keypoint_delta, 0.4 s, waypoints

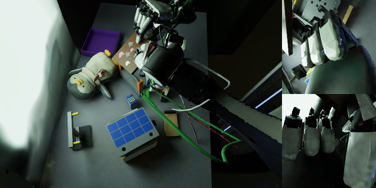R 2 461 426, -20 30 -93, 58 80 14, 9, tips 42 90 66, 45 56 70, 24 75 5, 38 73 -10, 51 70 -25. L 6 458 364, -73 36 58, 44 90 0, 24, tips 35 -94 74, 37 -44 77, 22 -73 12, 37 -72 -1, 51 -71 -14. Camera 678, 0 89 46, 100 0 0

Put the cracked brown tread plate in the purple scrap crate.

R485511522476497509467484502t500500500 L523490473503511497495500496t500501500i500499500
